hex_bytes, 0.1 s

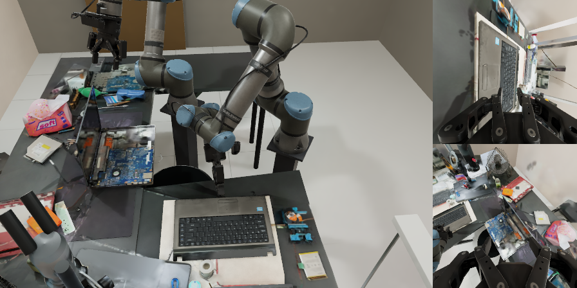R -389 640 1045, -21 89 -40, -89 -1 45, 87. L 16 974 754, 14 58 -80, 10 -82 -57, 38. Camera 1056, 0 70 72, 100 0 0

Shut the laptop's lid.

80080080080080080000C90093A8DC7FF8C0777903
